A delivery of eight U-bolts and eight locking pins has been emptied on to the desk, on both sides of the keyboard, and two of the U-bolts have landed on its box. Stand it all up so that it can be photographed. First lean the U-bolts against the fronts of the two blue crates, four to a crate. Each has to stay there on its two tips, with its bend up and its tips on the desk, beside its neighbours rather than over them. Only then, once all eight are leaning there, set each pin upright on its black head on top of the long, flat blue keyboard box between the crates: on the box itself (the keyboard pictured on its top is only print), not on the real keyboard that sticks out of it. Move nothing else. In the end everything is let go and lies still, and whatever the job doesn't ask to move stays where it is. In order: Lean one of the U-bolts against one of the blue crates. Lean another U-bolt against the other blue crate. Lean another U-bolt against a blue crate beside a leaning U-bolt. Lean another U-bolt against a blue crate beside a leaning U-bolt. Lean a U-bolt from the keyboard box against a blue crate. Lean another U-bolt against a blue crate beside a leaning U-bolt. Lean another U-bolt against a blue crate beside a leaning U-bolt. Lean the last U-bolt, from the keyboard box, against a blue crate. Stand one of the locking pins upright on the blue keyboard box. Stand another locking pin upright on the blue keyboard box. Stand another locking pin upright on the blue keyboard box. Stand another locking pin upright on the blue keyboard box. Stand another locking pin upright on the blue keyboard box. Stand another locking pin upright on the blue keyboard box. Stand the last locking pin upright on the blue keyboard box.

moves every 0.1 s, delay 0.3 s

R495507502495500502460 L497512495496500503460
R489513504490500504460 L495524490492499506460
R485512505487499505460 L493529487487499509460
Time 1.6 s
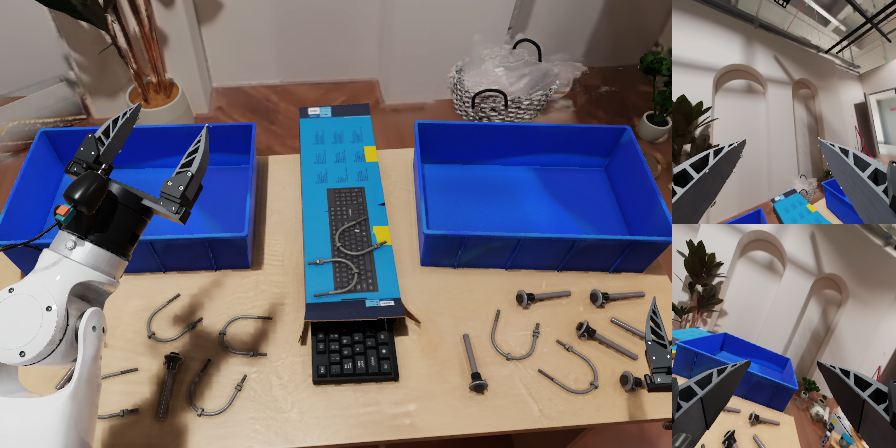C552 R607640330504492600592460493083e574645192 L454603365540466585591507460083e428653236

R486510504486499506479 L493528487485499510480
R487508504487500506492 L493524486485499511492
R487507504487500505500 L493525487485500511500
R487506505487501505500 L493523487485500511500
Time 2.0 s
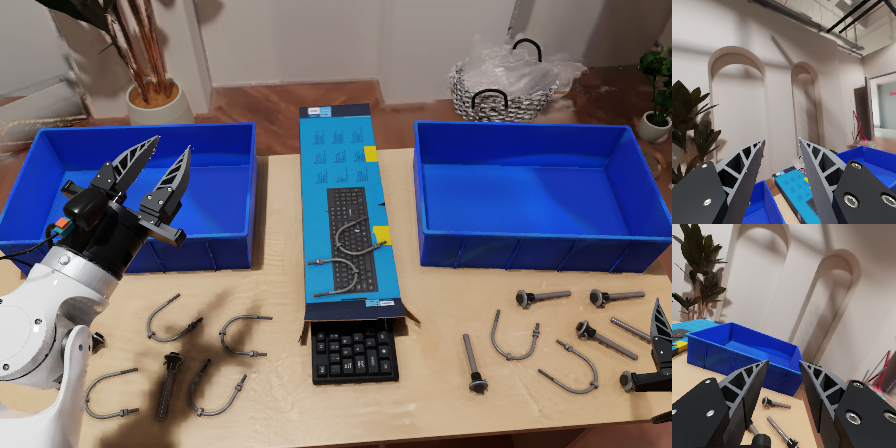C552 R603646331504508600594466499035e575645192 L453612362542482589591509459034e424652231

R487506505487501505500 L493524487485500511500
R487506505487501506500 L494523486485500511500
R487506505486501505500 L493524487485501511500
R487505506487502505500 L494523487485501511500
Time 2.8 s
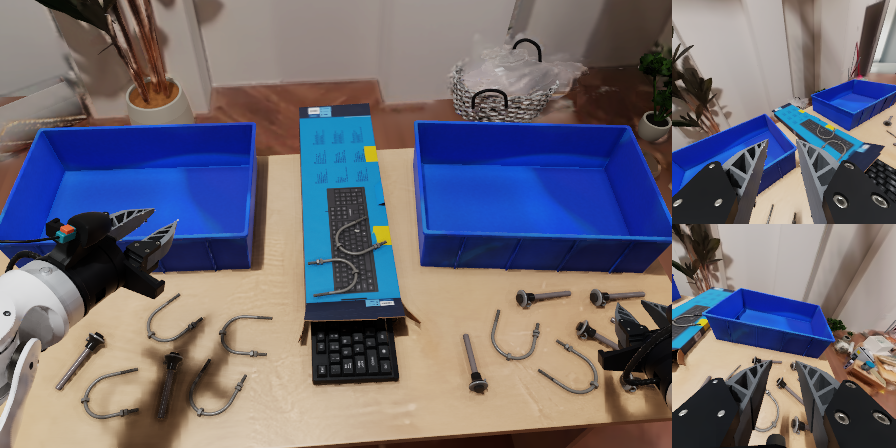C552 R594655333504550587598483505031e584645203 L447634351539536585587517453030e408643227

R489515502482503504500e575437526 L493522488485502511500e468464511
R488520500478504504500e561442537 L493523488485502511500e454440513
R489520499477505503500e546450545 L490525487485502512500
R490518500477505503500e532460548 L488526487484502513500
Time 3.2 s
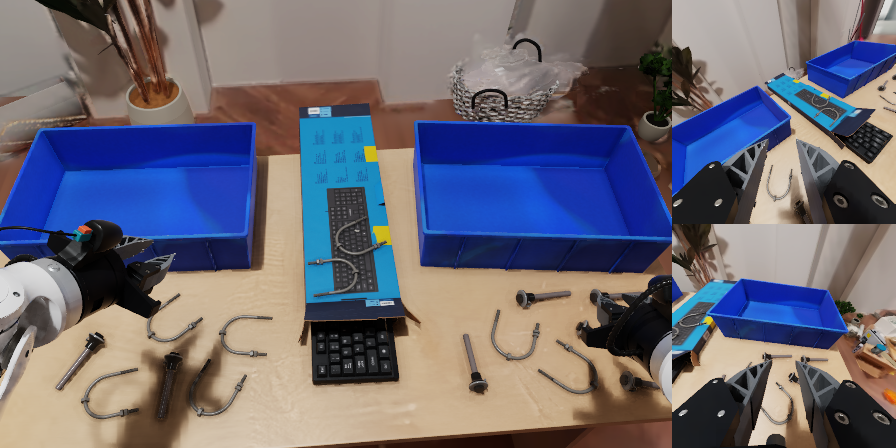C552 R589656336502561579600491504031e596639212 L445643346534559573583518447030e399634231

R492516501479505502500e519471548 L490524488484502512500e480438526
R493512503482505502500e509481544 L487521490485502512500
R492510504484505502500 L489521490485502511500
R493510505487505502500 L489521491485502511500e501453532
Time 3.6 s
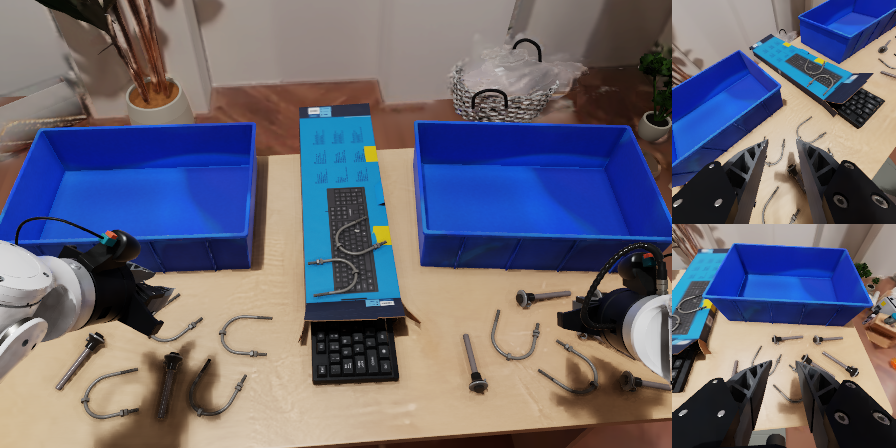C552 R584662336501580560600498500031e610625226 L443654340527579556578516440030e385611238

R493509505489503502500e499489528 L488520492485502510500e505454532
R495508503491503502500e502485522 L487518494487502510500e508459530
R501507502493503500500 L488514497490501508500e508470524
R500508502495502500500 L491509501494500506500e507483517
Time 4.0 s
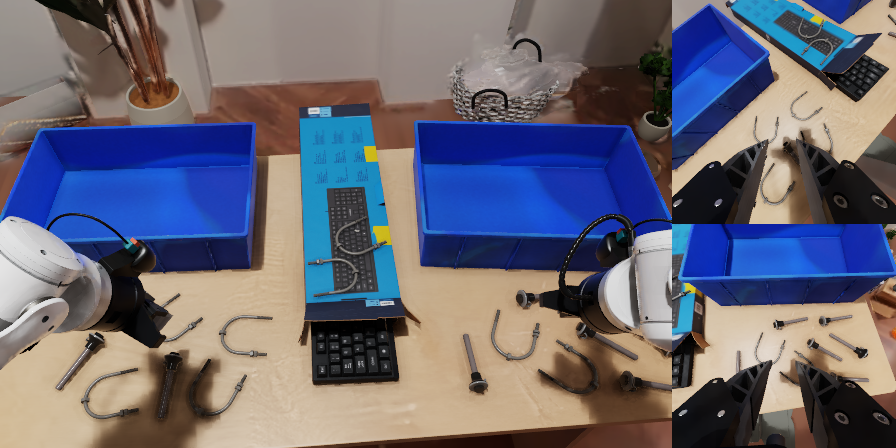C552 R581667337502591541600501493031e611620241 L442663335519590539575513435030e383595247

R499507502496501501500 L496507502497500503500
R499505501497501501500e504487507 L499508500498501502500
R500505501497501501500e505483507 L499508500498501502500
R503505500497501500500 L500508499497501501500e505491510
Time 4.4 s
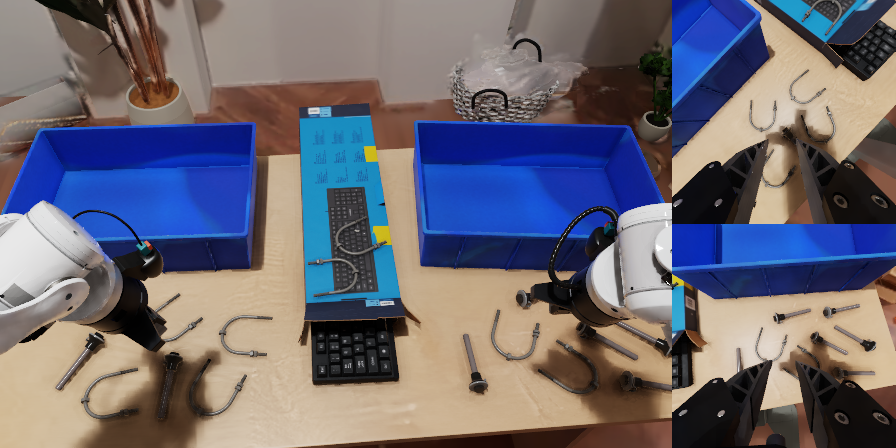C552 R580670338502595532599501490031e611617247 L439669334511595528573511432030e386586256

R501505501497501500500 L499508499497500501500e506489510
R500503501 L498503501
Re502491504
Re503490503
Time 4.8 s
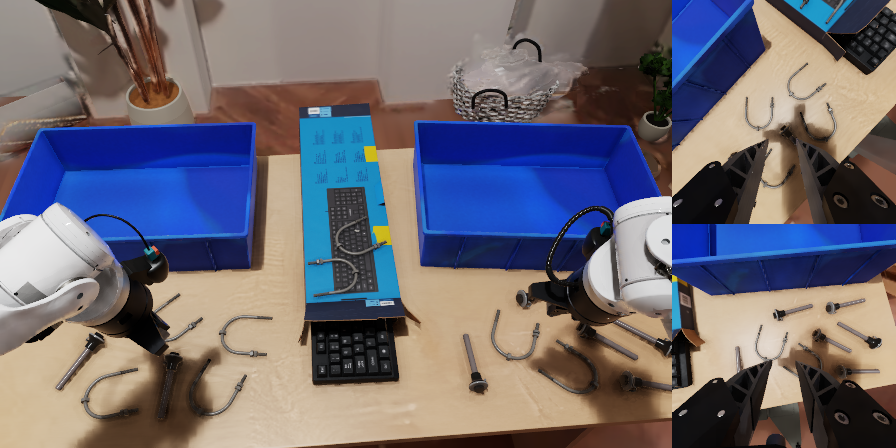C552 R580672338501596528599502489031e612614250 L439672333510597524572509431030e387585258

R503500500
R501500501
hold
hold
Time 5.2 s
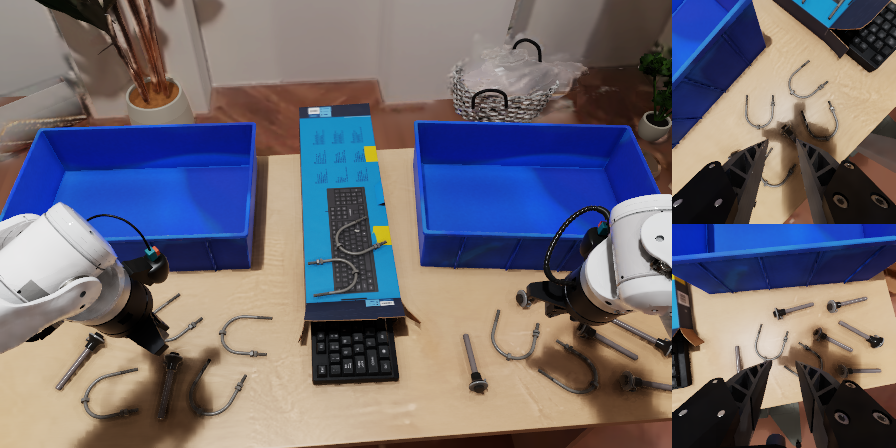C552 R580673338501596527599502489031e612612251 L438673333509597523572510431030e388583260

hold
R500506501501502500487 L508508502498507500487
R499511502502503499487 L516516503497513499487
R498518501503504498493 L518519504497516498493
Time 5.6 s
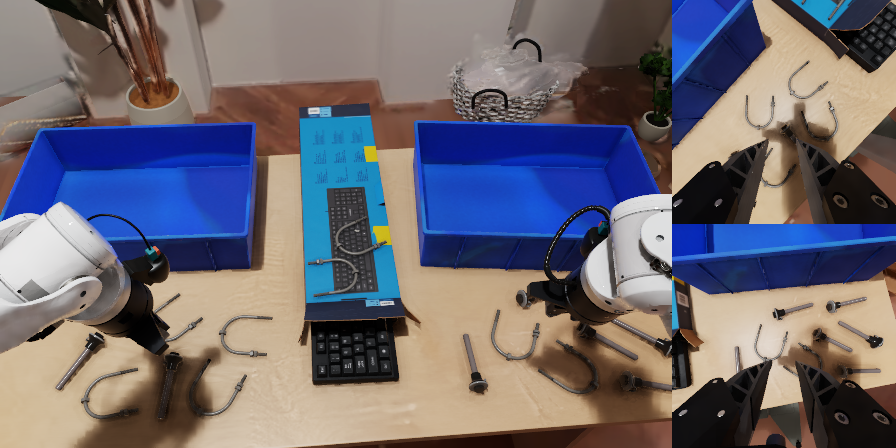C552 R580673338501596527599502488031e612612251 L438672334509597523572510431030e388583260

R497520501504505498500e501500498 L517518503497517497500
R495521500505506498500e501500497 L516517503498518497500e516492521
R498520500506506497500 L517516504498518497500e517494521
R496522500506505498500 L516515504498518497500
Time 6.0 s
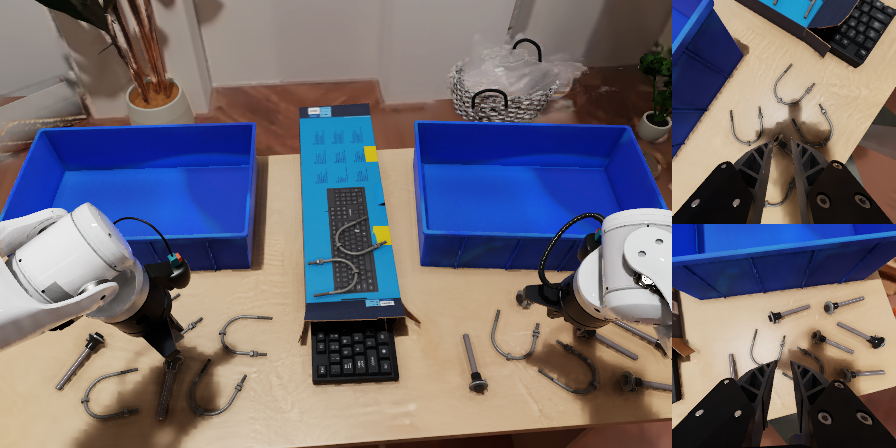C552 R580677340505595531598500483019e611614250 L445678335516597518558505419018e392582266

R495524499506505498500 L517516505499517496500
R495523499506506499500 L516519502499517496500
R495522499505505499500 L517519502499518496500
R497519500505504499500 L515519501500516495500
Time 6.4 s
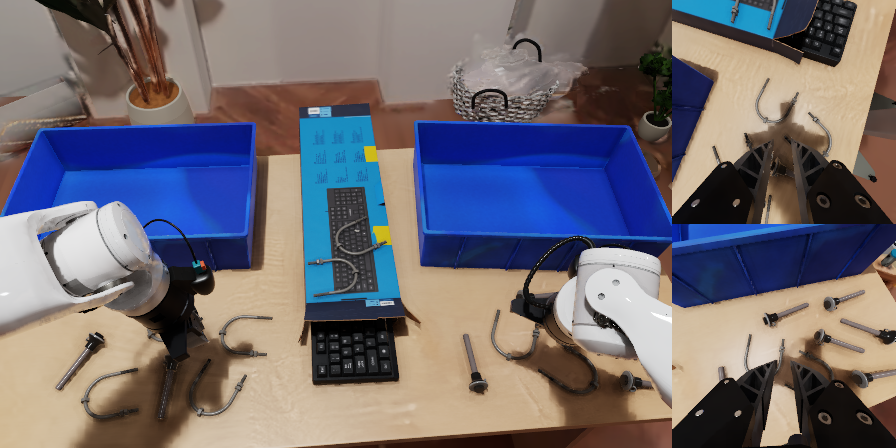C552 R580685341512591540596499473019e611616249 L453684337526596510534501406018e398581274

R498517501504504499500 L512518501500513496500
R500514500503503499500 L507516499499510497500
R499510500 L506513499500508498500
R500507499501501500500 L503512499500506499500
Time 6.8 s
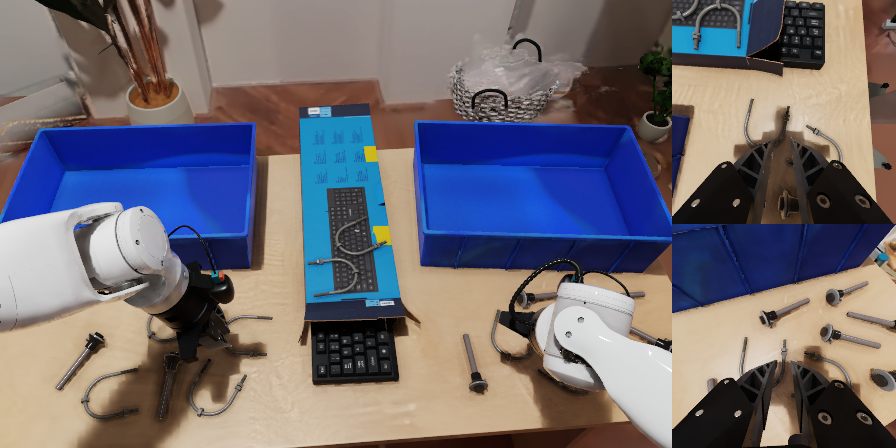C552 R579693342517587546594499466019e610620248 L460690339535594503511500401018e404585280

R500505500 L502510498500505499500
R500506500500501500500 L501509498500504499500
R500506500 L501510498499503499500
R500505500501501500500 L502510498499504499500
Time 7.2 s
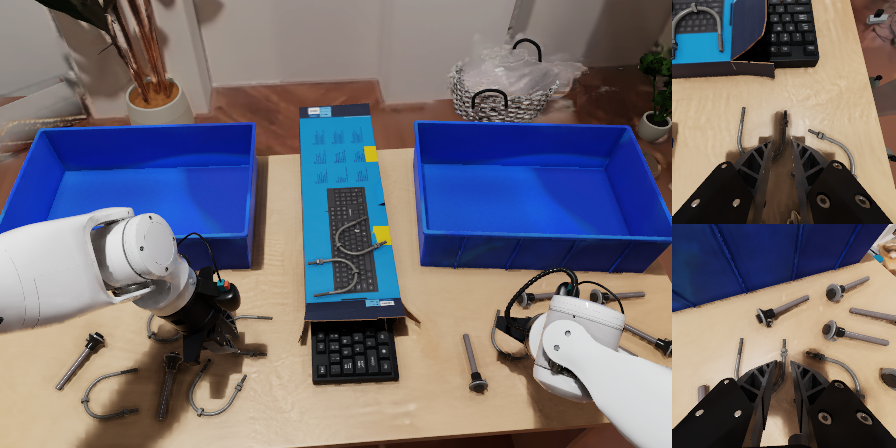C552 R579696342519585548593500464019e609621248 L463694339538592500500500400018e408588283

R500505500 L502509498500504499500
R499504499 L500505498e499507499
R499502499 L499503498
hold
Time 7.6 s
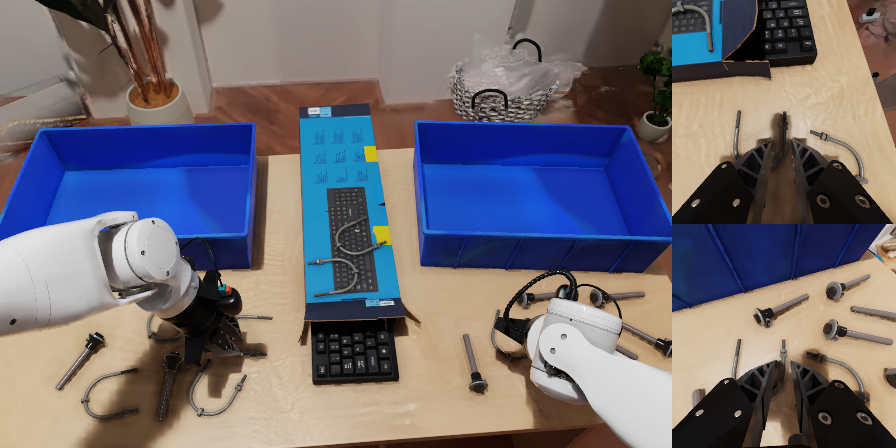C552 R580697343520585549593500462019e608622248 L464697339540592498494500400018e409590284

L499502498
L499501498
L499501498
hold
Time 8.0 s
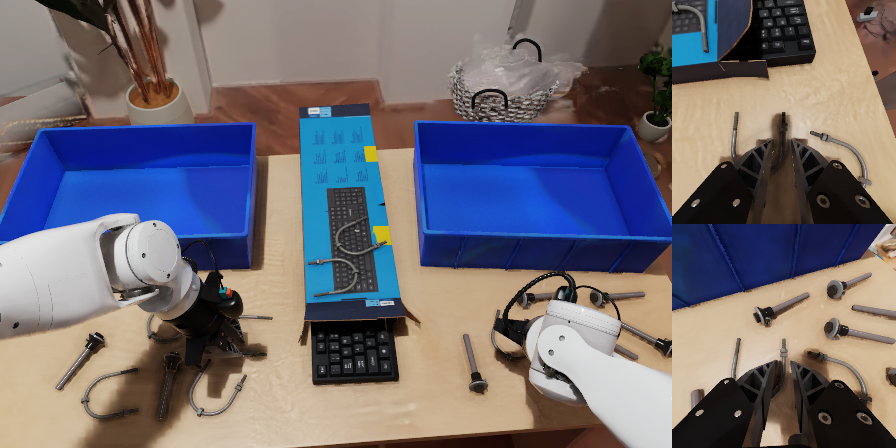C552 R579698343520585549593500462019e608623248 L464698339541591498493501400018e409591284

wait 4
R500501500 L500501500
R500502501 L501503500
R501503502 L502505500
R501503502 L503506501
R502503503 L504506501
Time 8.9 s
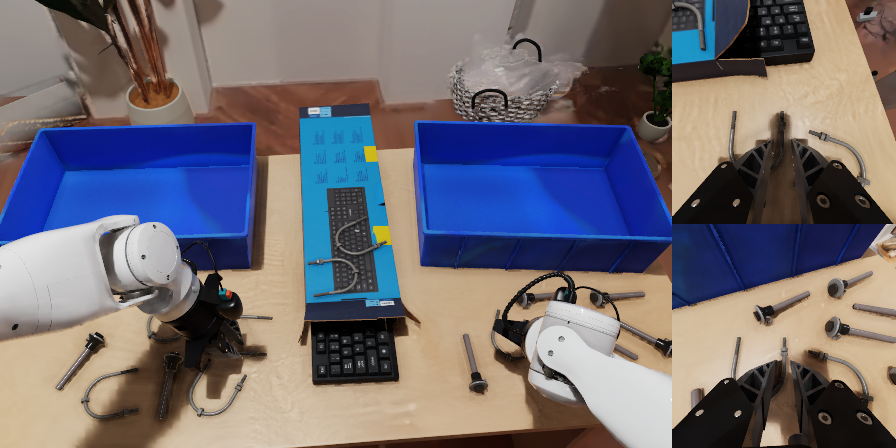C552 R579698343520585549593500462019e608623248 L464699338540591497493500400018e409592284

R501503503 L503506501
R501502503 L503505501
R501501502 L503505500
R501501501 L502505499
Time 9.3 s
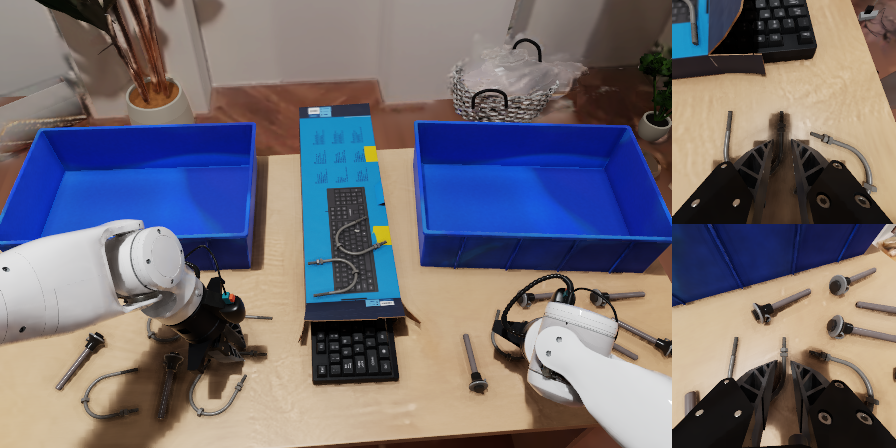C552 R580700343520585549593500462019e607623248 L464701338540592497493500400018e410593284

L501504498
L499502497
L499501497
R501500499 L499500497
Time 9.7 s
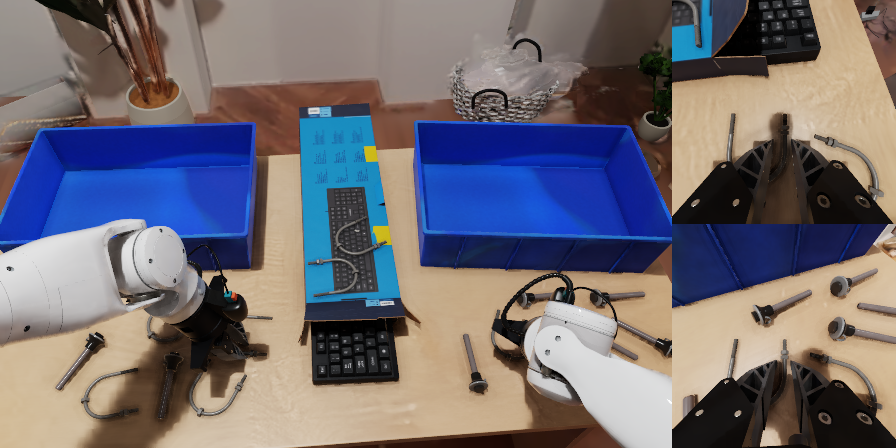C552 R580700344520585549593500462019e607624248 L465701339541591498493501400018e411593284

R501500499 L499500498
R500499499
L499502499
L500504499
R500500500 L500505500
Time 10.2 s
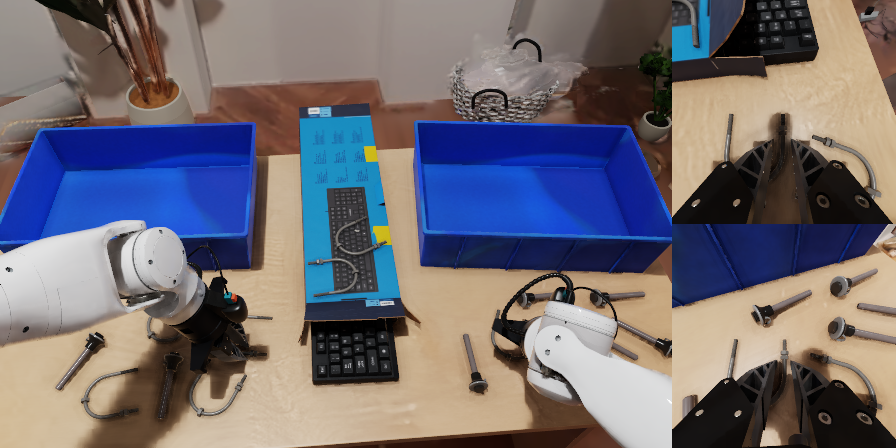C552 R580700344520585549593500462019e607624248 L465701338541591498493500400018e411593284

R500500500500501500481 L500505500500500500482
R500500500500501500481 L499503499500500500482
R499500501500500500493 L498503498500500500493
L498503498
L498503498
L499503498
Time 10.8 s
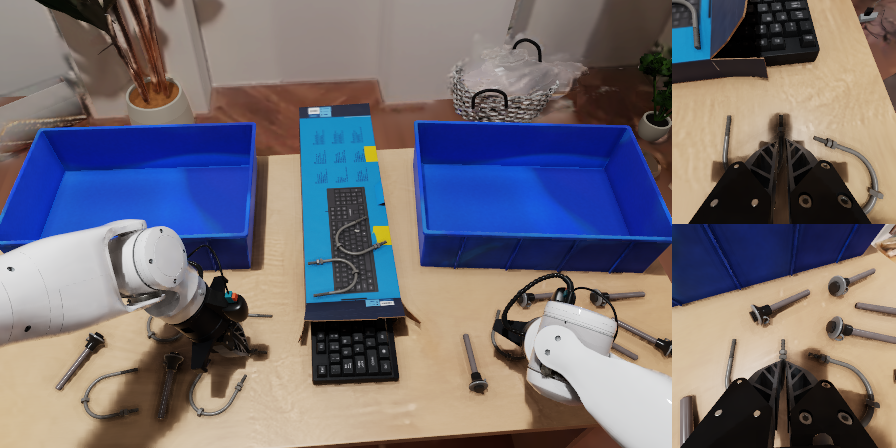C552 R580700344520585549592500462005e607624248 L465701339541591498493500400005e411593284

L498503498
L498503498
L498503498
R500501500 L498503498
R500500500 L500500500
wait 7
R500488500500497499496 L500494500
R500475500499495497496 L500487500
R500469504499490494496 L498481503504503500496
R499471506499485493496 L496479506508505501496
R501476504499483492496 L493483507509506502496
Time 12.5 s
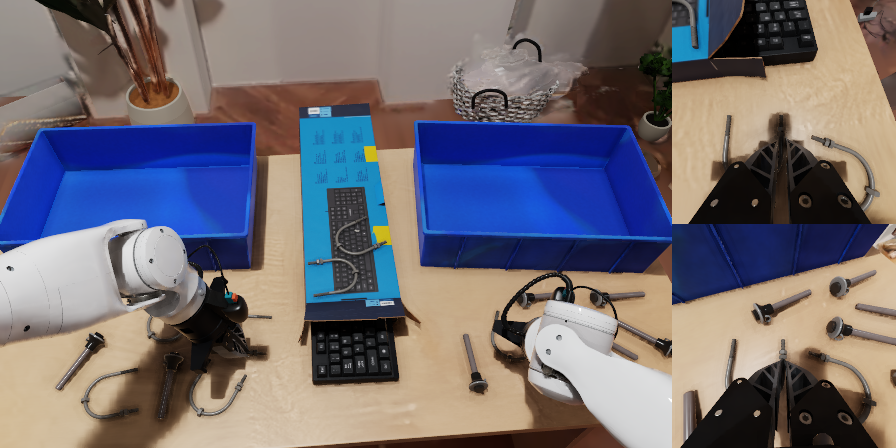C552 R580698343520585548593498464005e608622248 L465700338540591497493500400005e410592284

R501479504499483491496 L492486507509507502496
R500481504499483491496 L492490508509507502496
R499481504499483492496 L492492508509507502496
R501480504499483491496 L491493507509507503496
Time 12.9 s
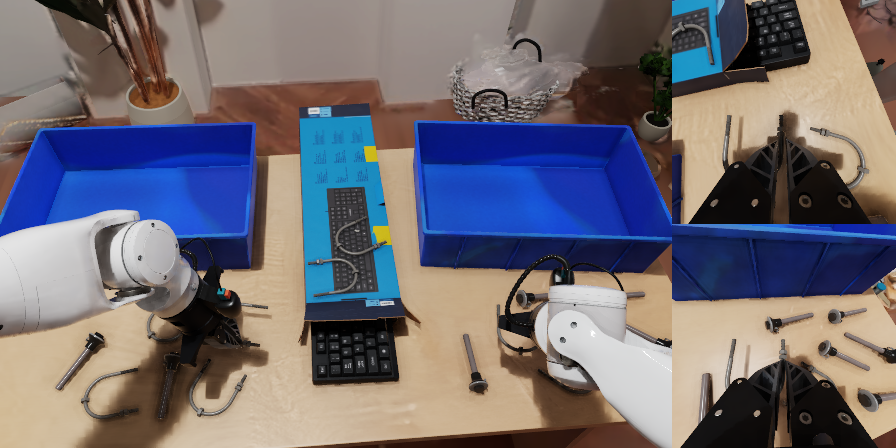C552 R580689344519585549598487485005e610617249 L463694340538592503485509401005e407588282

R501480504499483491496 L491494507509507503496
R500481504499483491496 L492494508509507503496
R501481504499483491496 L491494508509507503496
R500481504500484491496 L491494507509507503496
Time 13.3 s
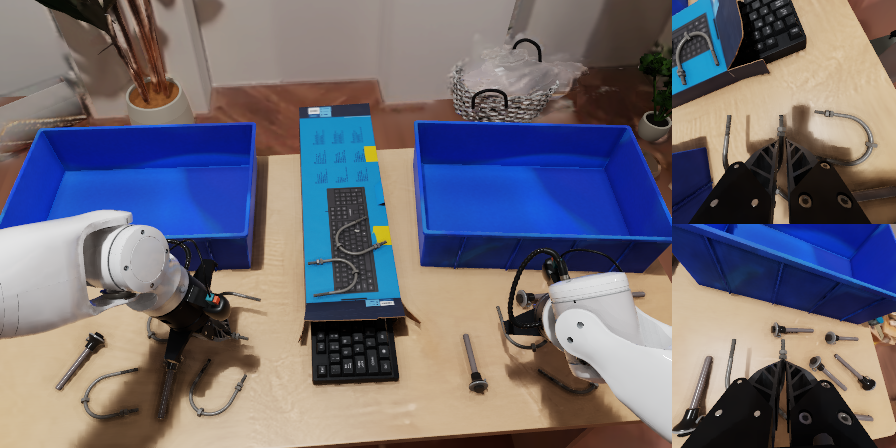C552 R580682345517584551596474511005e613613249 L459692342534593510475520405005e404585280

R501481504500484490496 L491494507508507503496
R500481503499483490496e506476504 L491495507508507504496
R501481504499483490496e506468505 L491495508509507504496e493500494
R503480505500484490496 L491495507508507504496e493500493
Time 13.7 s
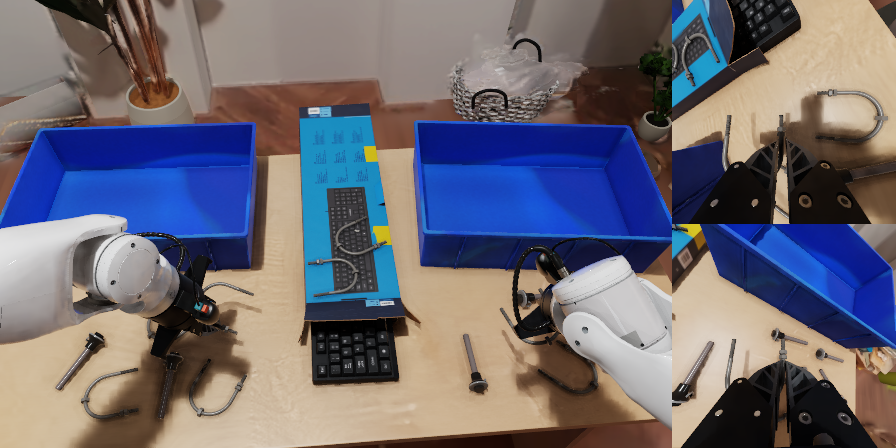C552 R580675346515583553586462534005e614607249 L454690345531593518464529412005e402583278

R502481504499484490496 L492496507508506504496
R502482504499483490496 L492496507508507504496
R503481506500483490496 L491496507508507504496
R503482506500484490496 L490495508508507505496
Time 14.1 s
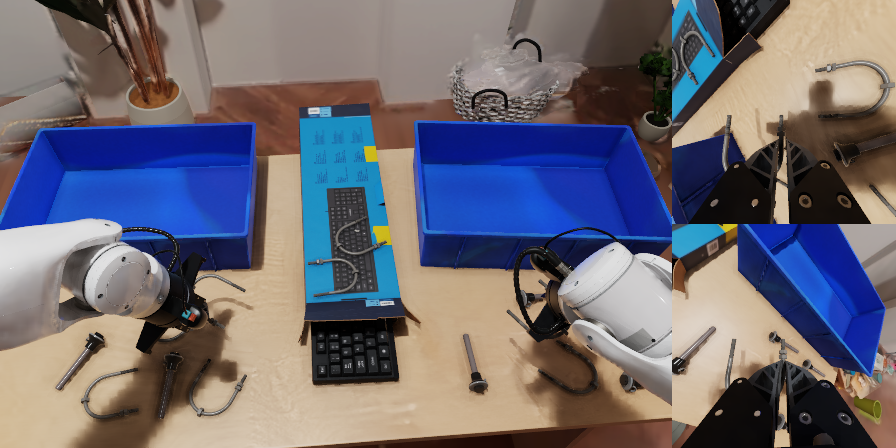C552 R581669347514582555569452554005e616598250 L450689348526593526453536420005e400582276

R502482507500484490496 L491496507507507505496
R502484508500484490496 L491496508507507505496
R504484509500484490496 L491496507507507505496
R506486511500484489496 L491496507507507505496
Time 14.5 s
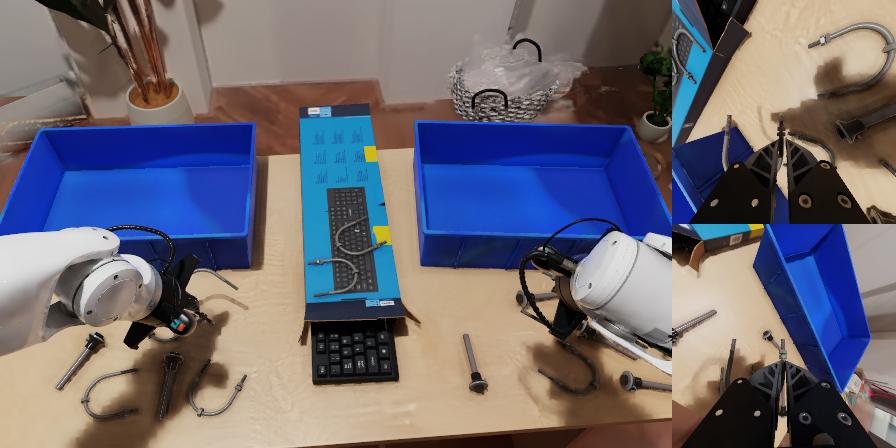C552 R582662348512581557546445569005e617591250 L446689350522591534442540429005e399581275

R508487513500484489496 L491496507508507505496
R508491513499484489496 L491496507508506506496
R509493515500484489496 L491497506507506506496
R508499515500484489496 L491496507507507506496
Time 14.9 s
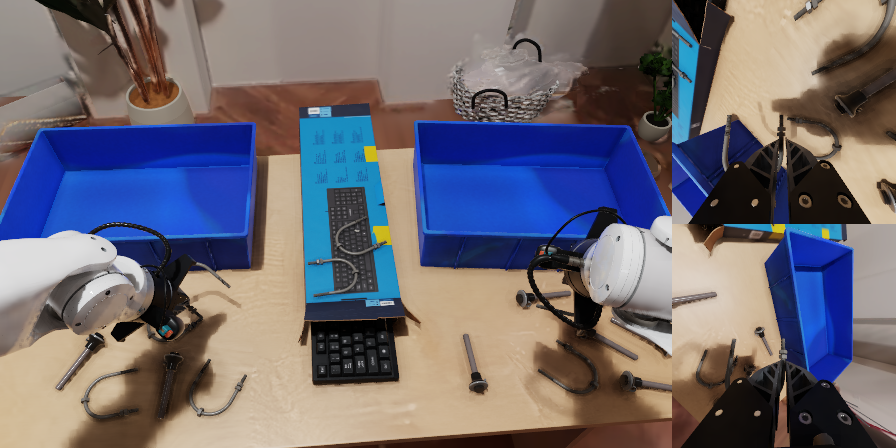C552 R583657352511580559519440578005e617588250 L441688353519589541432542440005e398580274

R507504514500485489496 L490496508507507506496
R506508512500485489496 L491497508507506506496
R505510511500485489496 L491497507507506506496
R504512509500484489496 L491497507506506506496
